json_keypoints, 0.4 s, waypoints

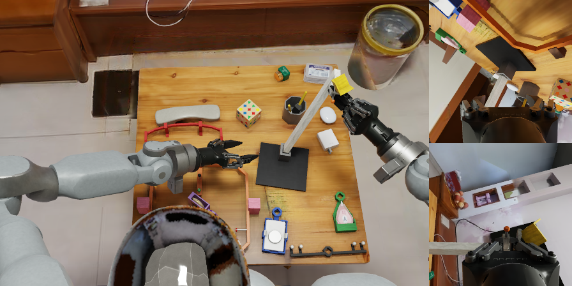R 539 -313 364, 76 65 4, 14 -23 96, 12. L 491 -125 131, 34 -84 -42, 72 52 -46, 78. Camera -64 -32 1318, 44 0 -90, 0 -100 0
{"right": {"points": [447.1, -390.8, 359.1, 536.3, -309.5, 349.0, 540.7, -316.8, 379.9]}, "left": {"points": [450.4, -24.4, 181.8, 526.1, -100.1, 108.8, 455.4, -150.8, 153.4]}}

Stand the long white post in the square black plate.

{"right": {"points": [434.8, -368.3, 361.2, 525.0, -288.7, 354.7, 527.0, -291.9, 374.3]}, "left": {"points": [449.4, -24.1, 182.2, 525.4, -99.5, 109.1, 454.3, -150.6, 154.0]}}
